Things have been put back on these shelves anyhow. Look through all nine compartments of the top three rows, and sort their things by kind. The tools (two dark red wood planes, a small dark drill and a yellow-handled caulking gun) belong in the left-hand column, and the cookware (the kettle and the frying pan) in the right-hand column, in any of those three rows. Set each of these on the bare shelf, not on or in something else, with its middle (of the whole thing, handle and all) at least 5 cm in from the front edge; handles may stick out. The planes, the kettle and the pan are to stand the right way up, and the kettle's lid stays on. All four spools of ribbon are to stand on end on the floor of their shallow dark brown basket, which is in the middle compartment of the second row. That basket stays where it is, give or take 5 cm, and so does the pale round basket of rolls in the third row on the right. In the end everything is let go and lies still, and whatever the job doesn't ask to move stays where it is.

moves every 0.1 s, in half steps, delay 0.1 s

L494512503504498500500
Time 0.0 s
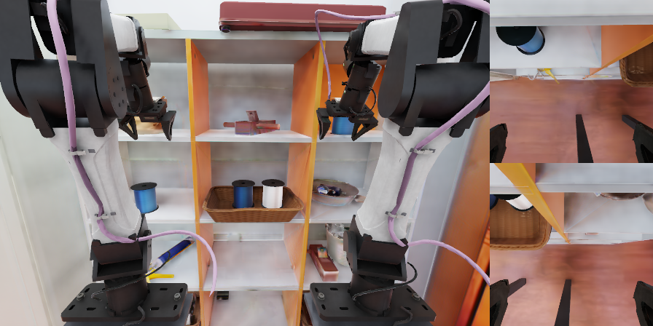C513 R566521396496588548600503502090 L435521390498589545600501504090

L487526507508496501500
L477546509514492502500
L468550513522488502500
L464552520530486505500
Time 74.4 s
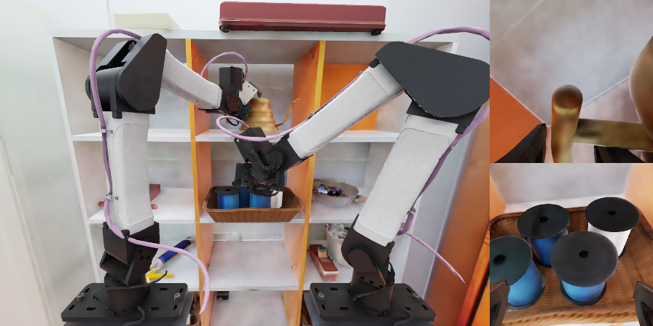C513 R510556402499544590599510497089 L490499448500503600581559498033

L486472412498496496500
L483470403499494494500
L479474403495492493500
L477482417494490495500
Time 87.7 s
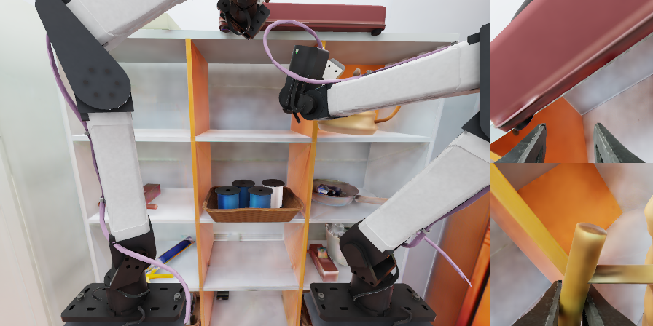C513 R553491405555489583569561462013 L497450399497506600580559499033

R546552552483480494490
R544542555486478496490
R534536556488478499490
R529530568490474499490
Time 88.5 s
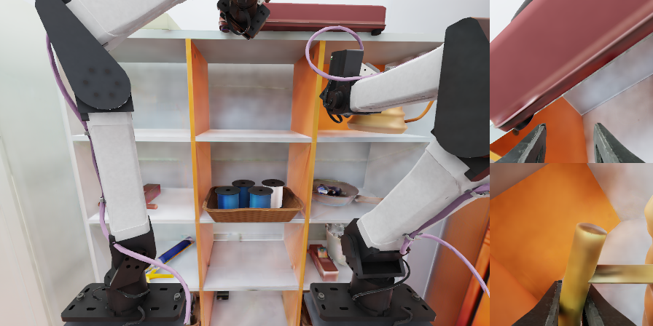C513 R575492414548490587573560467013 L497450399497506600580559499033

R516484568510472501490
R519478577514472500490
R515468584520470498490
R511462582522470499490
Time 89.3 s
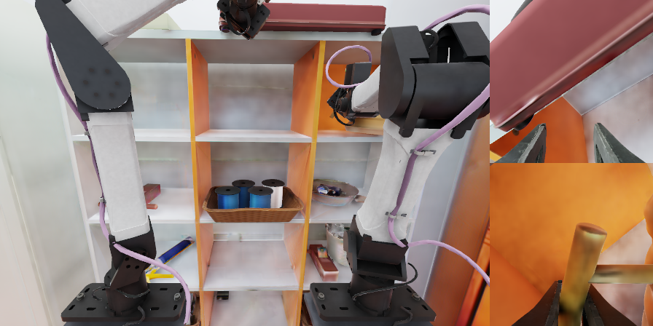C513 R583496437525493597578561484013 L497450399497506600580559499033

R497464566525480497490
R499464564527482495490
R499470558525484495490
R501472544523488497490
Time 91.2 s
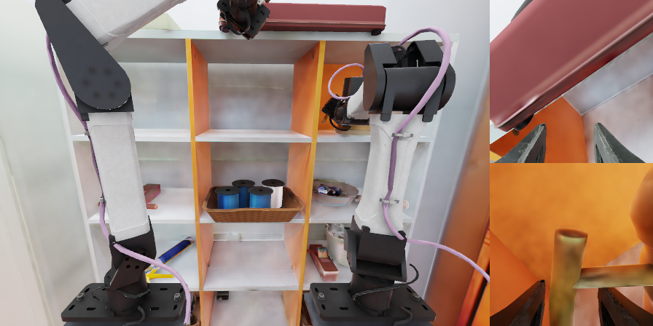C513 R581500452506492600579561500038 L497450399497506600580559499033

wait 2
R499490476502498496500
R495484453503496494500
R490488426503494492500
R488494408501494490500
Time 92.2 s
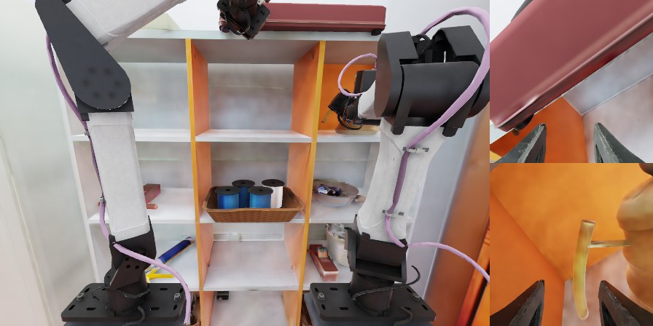C513 R579497434503488599581558504039 L497450399497506600580559499033

R491548422489492489500
R491554416489490489500
R495560419489490487500
R499568423487492486500
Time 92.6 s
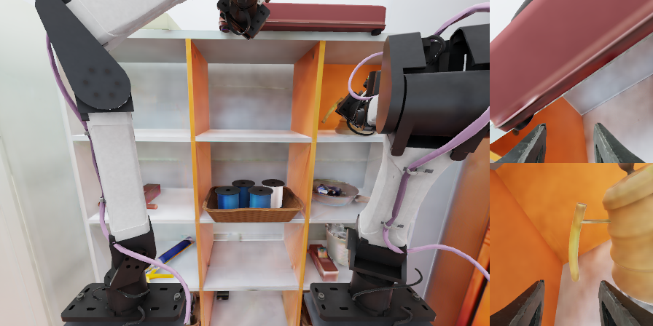C513 R580500421500489599584554506039 L497450399497506600580559499033

R500578430485492486500
R506588444484494484512
R509598455482496482512
R512600465482496482506
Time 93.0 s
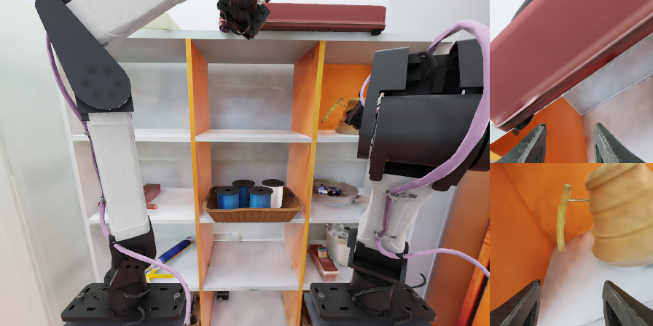C513 R582509409500493600587548504047 L497450399497506600580559499033

R512604481480502482508
R513600493482506480508
R516600502482508480500
R516576504486508482500
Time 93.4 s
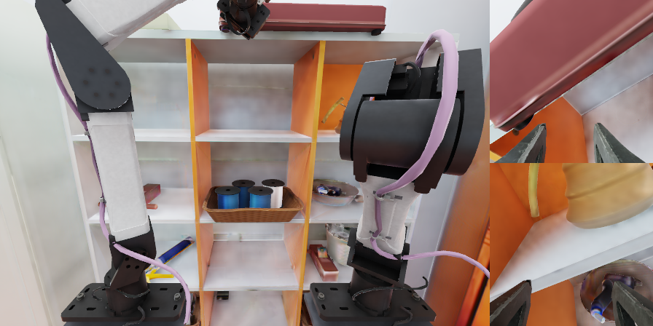C513 R585523406501502600591542498058 L497450399497506600580559499033

R511576511484508484508
R506576517484510482508
R501594524480510482505
R505606527476512481505
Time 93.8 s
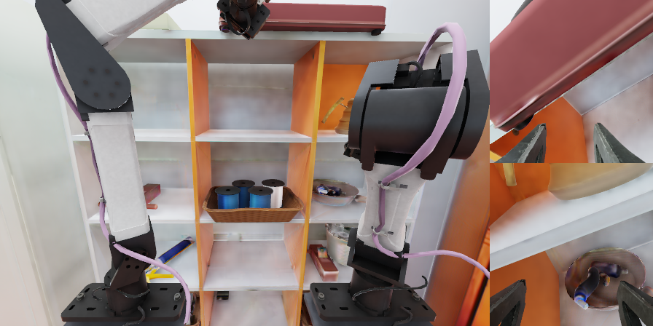C513 R586533408504510599593536493065 L497450399497506600580559499033

R509602529474514481500
R511594531476516479500
R510564519484514482500
R507560523484512482500
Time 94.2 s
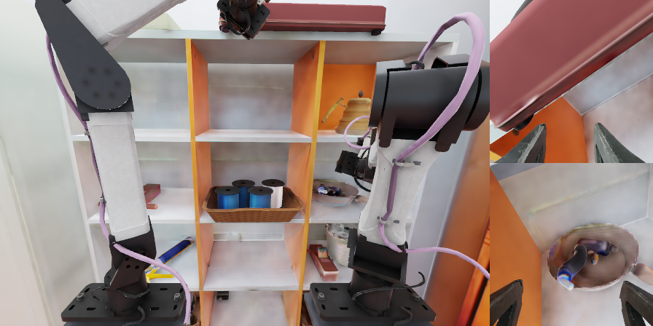C513 R586548414508523597594530485070 L497450399497506600580559499033

R505560531482512482500
R499574544476512483500
R498570550474512485500
R505548547480512484500
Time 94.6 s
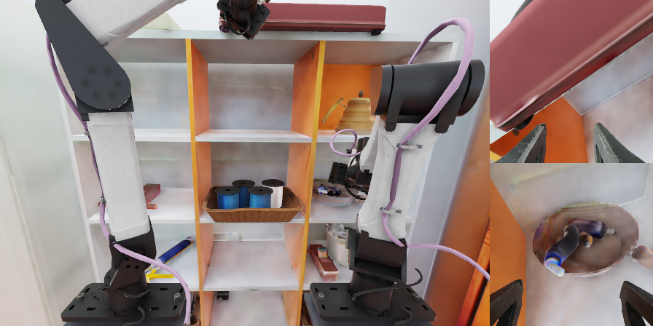C513 R584560419512534593595522479070 L497450399497506600580559499033

R505534541484510484500
R505534529483510486500
R504528515487508490500
R503530510487506490500
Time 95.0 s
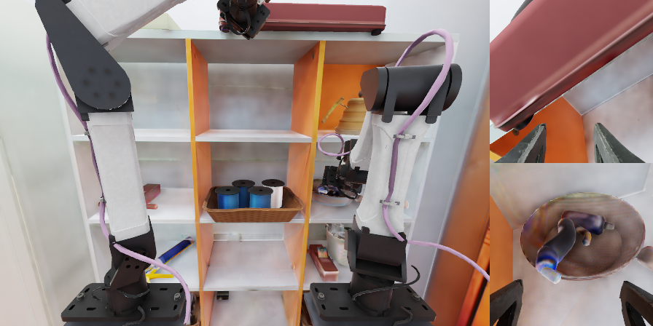C513 R583564426517540590596515475070 L497450399497506600580559499033

R503530510487506492500
R498532514487504492500
R497530512487502494500
R497528508487502494500
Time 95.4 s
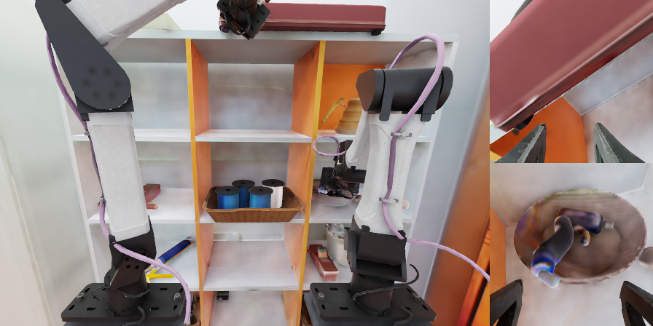C513 R583566429520542588595512472070 L497450399497506600580559499033

R497528508487502494500
R495530507487502494500
R495530506487502494500
R498526500489502495500
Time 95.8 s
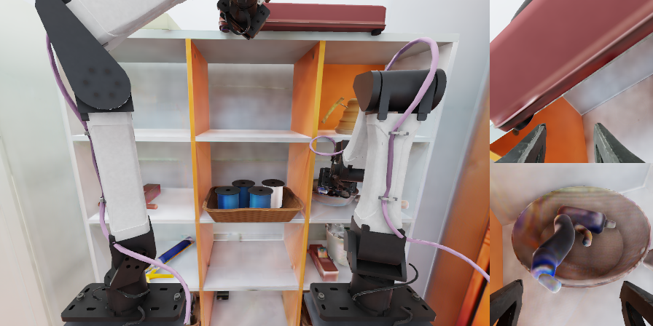C513 R583568431522544587595510471070 L497450399497506600580559499033

R500522496491502495500
R501520494492502497500
R500520496492500497500
R498520496492500497500
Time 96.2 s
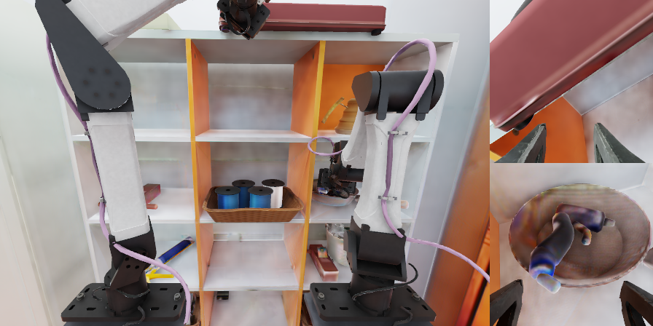C513 R583569431523545586595509470070 L497450399497506600580559499033

R498516496492500497500
R498510496
R500504498
hold
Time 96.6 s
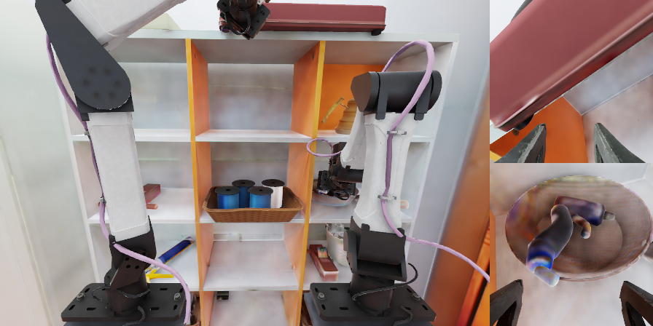C513 R583571431523547585595507470070 L497450399497506600580559499033

hold
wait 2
R494504515
R490512531498500500500
R487518545
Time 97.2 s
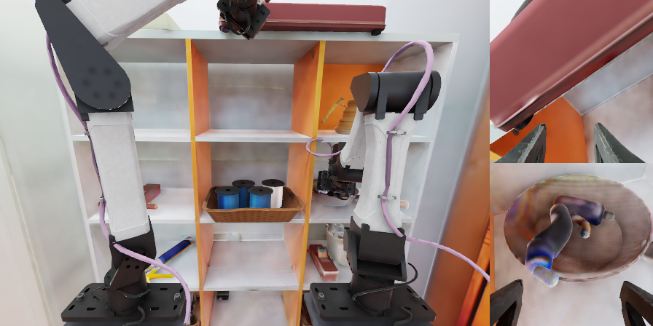C513 R582571432523548585595506470070 L497450399497506600580559499033

R489518547
R493518545498502500500
R495516546
R499518546498504498500
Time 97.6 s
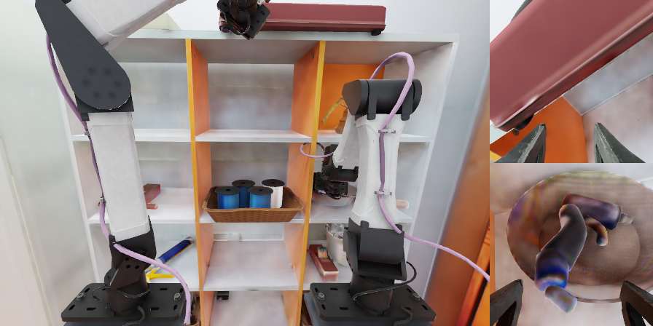C513 R580575440523550584596504472070 L497450399497506600580559499033

R501524542498506498500
R507528541496508498500
R510530537496508498500
R513526532498508500500
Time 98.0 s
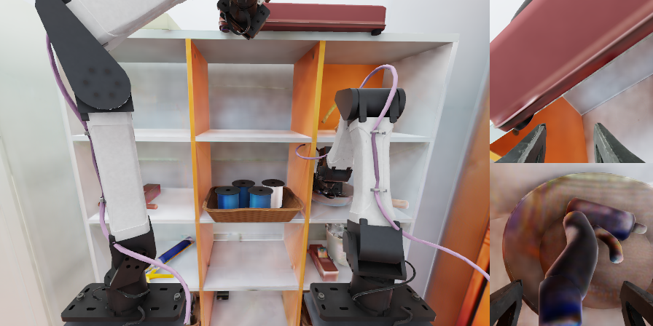C513 R580579448525550583595501470070 L497450399497506600580559499033

R513522526498506500500
R509516513
R506510505
R504506498
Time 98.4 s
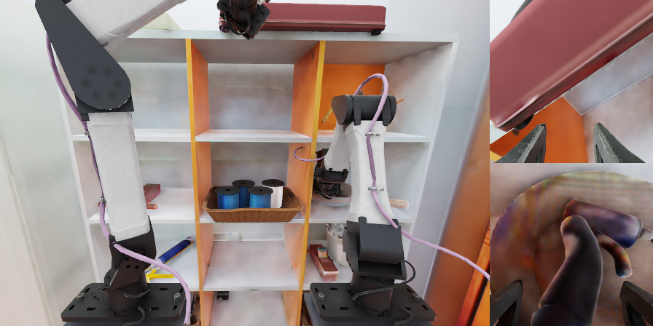C513 R581581452527551582595500468070 L497450399497506600580559499033

R502506498
R502506498
R502506498
R502506498
R502504498
R502502498500502502460
R502500500500502500460
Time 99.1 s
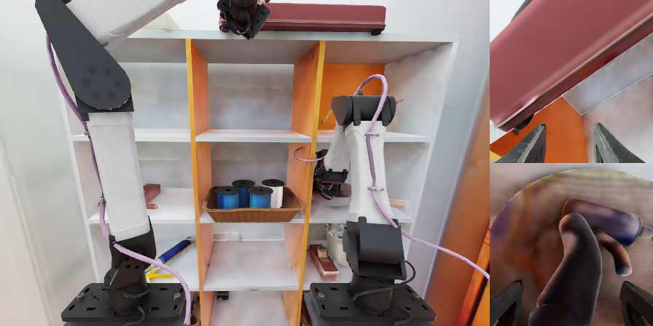C513 R581582452528551581595500468061 L497450399497506600580559499033

R502500500500502500460
R502500498500502500460
R502500498500502500460
R502500498500502500460
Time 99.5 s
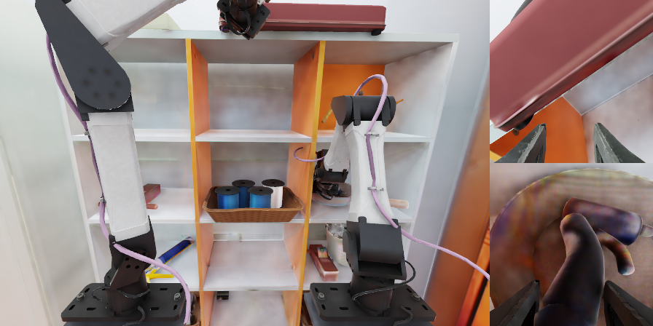C513 R581582452527551582595501468045 L497450399497506600580559499033

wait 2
R502488498502500498490
R502476498506500497490
R505454491517500494490
R508432485529500489490
R506432487527500489490
R504432496525500491490
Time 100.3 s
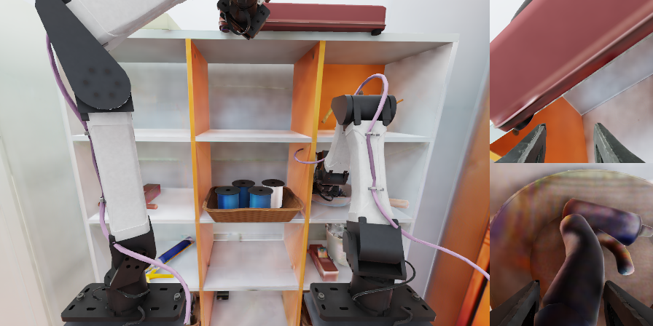C513 R581582450528549583594501467045 L497450399497506600580559499033

R503432508523498491490
R505434509521498490490
R503434510521498490490
R503434510521498492490
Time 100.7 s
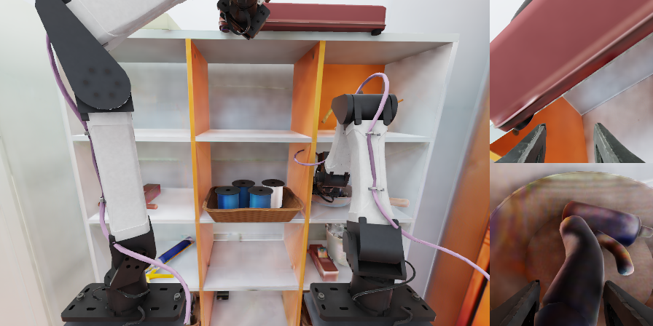C513 R581582449529548583594501467045 L497450399497506600580559499033

R503434512521498492490
R504436517521498494490
R502440520521498494490
R500450520519498496490
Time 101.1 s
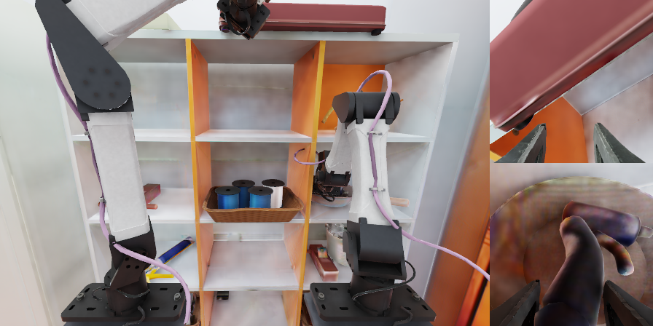C513 R581579448529546584595499467045 L497450399497506600580559499033

R500464516514500498490
R501478512510500499490
R501488508
R501492506
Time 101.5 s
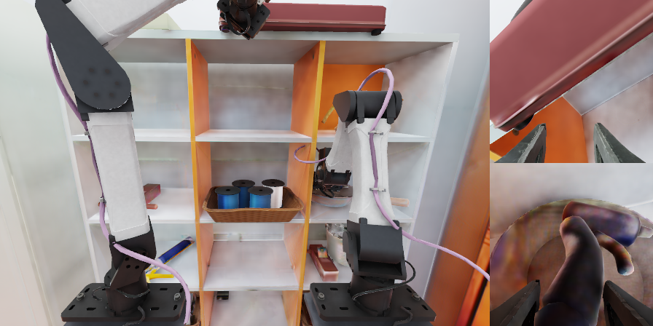C513 R582575450530540587595500468045 L497450399497506600580559499033

R500496504
R500498504
hold
hold
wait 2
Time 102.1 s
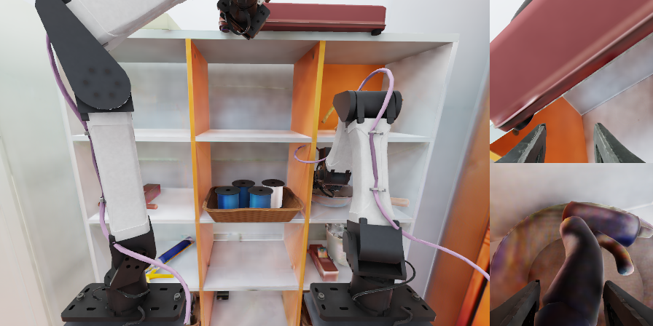C513 R582574450530539587595500468045 L497450399497506600580559499033

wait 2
R500504500
R500504500
R505502472498500498490
R510500445498502496490
R513492417499504494490
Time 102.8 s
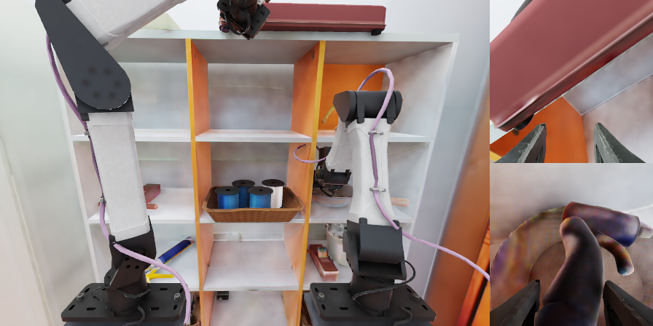C513 R582573449530539587595500467045 L497450399497506600580559499033

R515482403499506490490
R513476419501506490490
R503482420499508490490
R496494415495508491490
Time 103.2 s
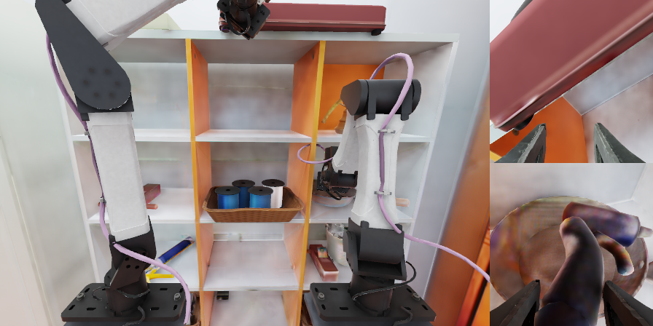C513 R583570437533538586594498465045 L497450399497506600580559499033

R491510402489510493490
R491520418487508494490
R483526418482510496490
R478532411480514498490
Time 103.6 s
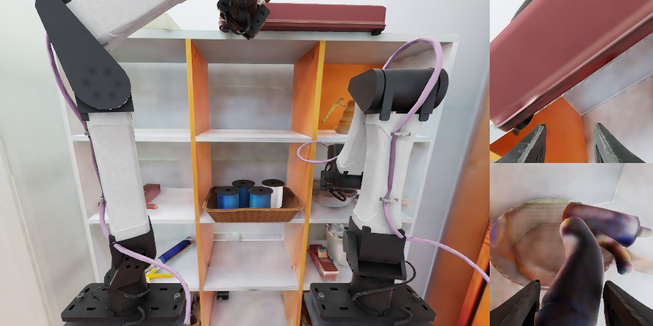C513 R583565425538535586592496461045 L497450399497506600580559499033

R474538394476518497490
R484542412478518500490
R486546410476520497490
R485552404472520495490
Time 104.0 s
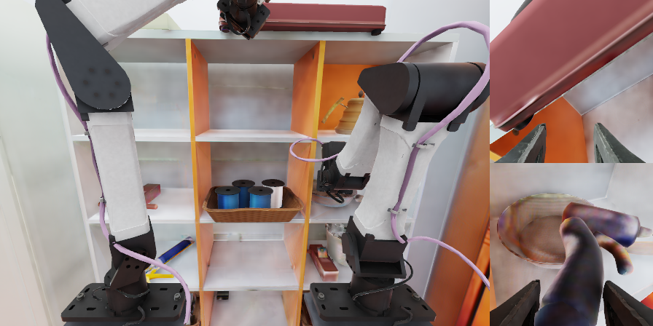C513 R577563415542535584590494457045 L497450399497506600580559499033

R474554390471520493490
R488552410473518493490
R492554409471520489490
R493558401470522484490
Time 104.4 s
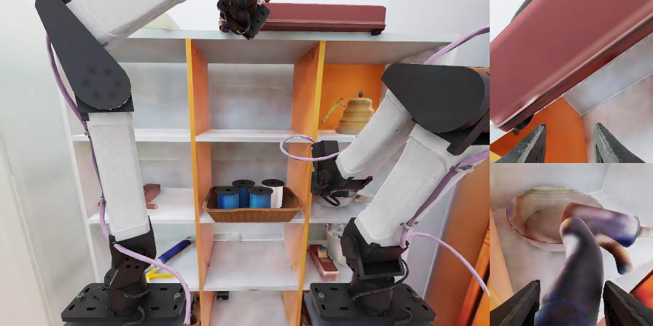C513 R570561406545536582589493455045 L497450399497506600580559499033

R493560399468520482490
R496550397470518480490
R504544394472520477490
R506536390475518471490
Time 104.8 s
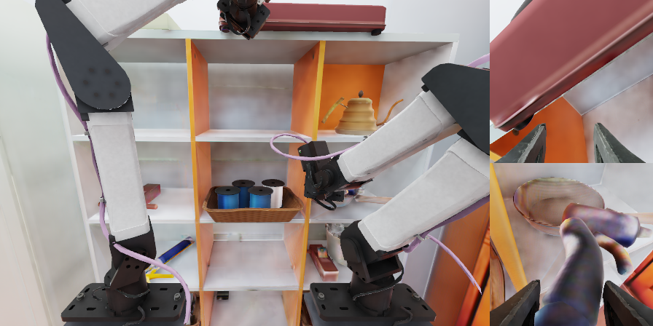C513 R563561397546538581588491454045 L497450399497506600580559499033

R508526394478516467490
R521518400480514464490
R531508407484512460490
R534494413493504459490
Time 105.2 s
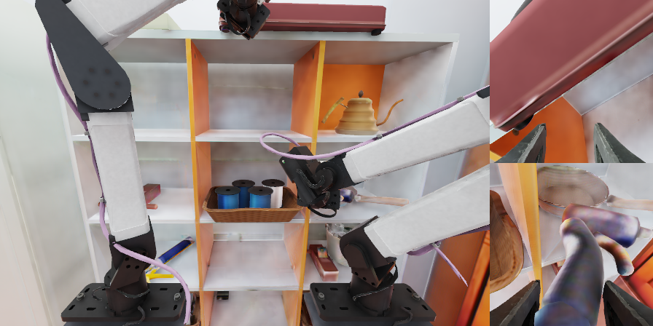C513 R555562386543540581590489458045 L497450399497506600580559499033

R533484419497500455490
R522476432501488452490
R510468445506480448490
R496464461514478449490
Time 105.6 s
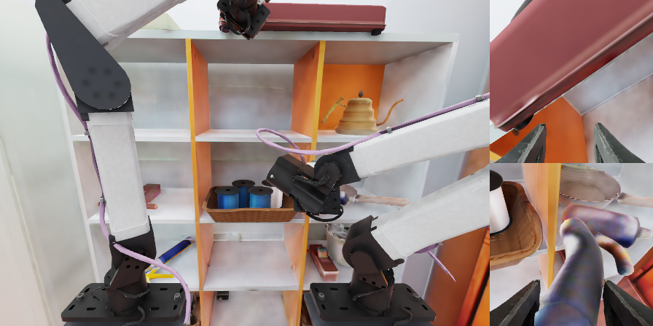C513 R548561377533539586594489469045 L497450399497506600580559499033

R487460476520478450490
R489458489522480452490
R484456496525480457490
R476454499527480459490
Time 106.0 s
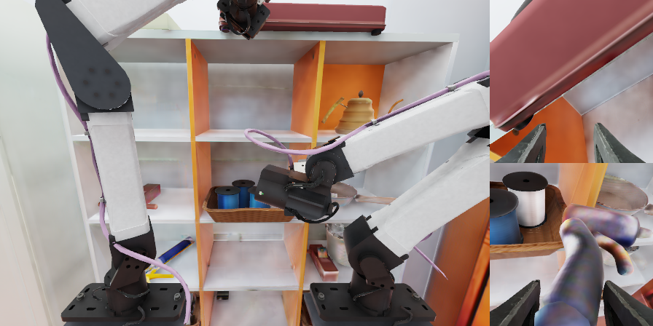C513 R538559373518537591598489484045 L497450399497506600580559499033

R460452501529480459490
R472460503527484457490
R472462503527486457490
R468464500525486459490
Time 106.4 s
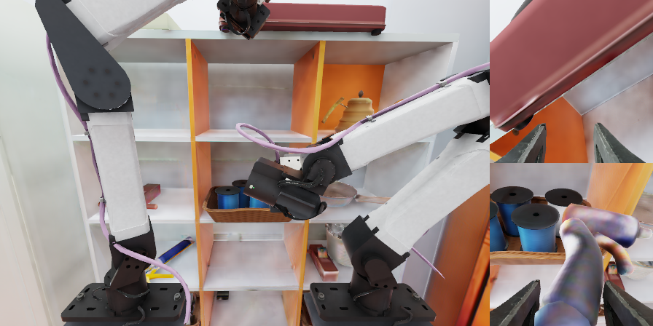C513 R526555373505532595600494497045 L497450399497506600580559499033

R456464499525484459490
R446466496523482460490
R446470496520482464490
R444474494518484466490
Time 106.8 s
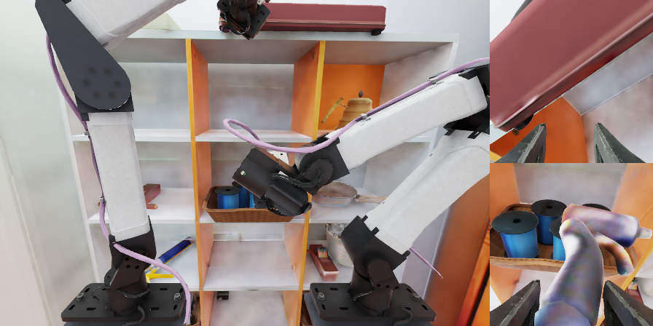C513 R514550372492527596599494511045 L497450399497506600580559499033

R440478493516482468490
R437482491512480469490
R433486488509478471490
R453498493507484471490
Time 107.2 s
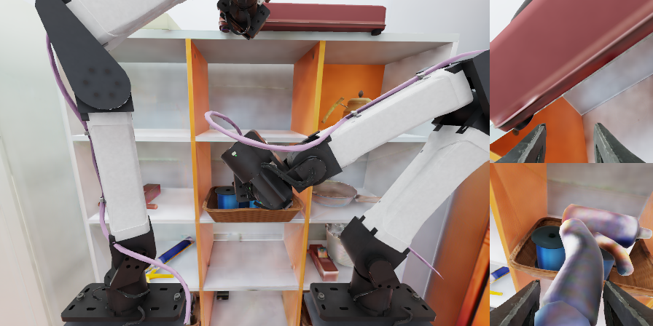C513 R501544371480522595597493522045 L497450399497506600580559499033

R449500490507482473490
R445502490507480473490
R429498486507476475490
R443502489505480476490
